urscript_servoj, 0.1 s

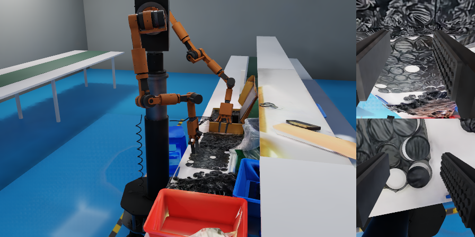R joints 98 -77 -120 -85 10 81 55, 236 -243 104, 10 -4 -99, -44 -90 -1, 45. L joints -125 -107 126 -14 -48 53 -76, 435 54 106, -19 -46 -87, 92 -39 1, 37. Torso joints 245. Base. Camera 133 -1903 909, 0 94 -34, 100 0 0
servoj([1.7054, -1.3526, -2.0947, -1.4796, 0.1697, 1.4209, 0.9576]) # right
rq_move(97) # right
servoj([-2.1779, -1.8721, 2.2018, -0.2406, -0.8403, 0.9186, -1.3250]) # left
rq_move(125) # left
set_torso([0.245])
set_base([0.000, 0.000, 0.0000])

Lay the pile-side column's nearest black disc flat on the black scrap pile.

servoj([1.7027, -1.3540, -2.0891, -1.4759, 0.1803, 1.4276, 0.9600]) # right
rq_move(93) # right
servoj([-2.1823, -1.8736, 2.2078, -0.2405, -0.8444, 0.9198, -1.3299]) # left
rq_move(121) # left
set_torso([0.239])
set_base([0.000, 0.000, -0.0006])
